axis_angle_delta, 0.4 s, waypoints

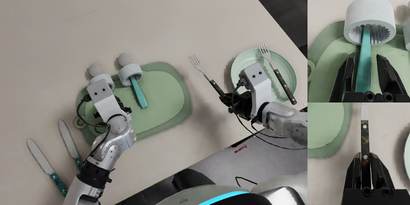R 247 -233 70, 73 23 -64, 16 -97 -17, 12. L 377 61 29, 80 3 -60, 4 -100 0, 30. Camera 86 39 675, 34 -14 -93, -38 -92 0

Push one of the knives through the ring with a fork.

right position: 0.6 12.7 0.1; rotation: 0.83 0.10 0.54 7.4; gripper: 0.0
left position: -3.3 2.3 3.2; rotation: 0.05 0.17 0.98 2.3; gripper: 3.0
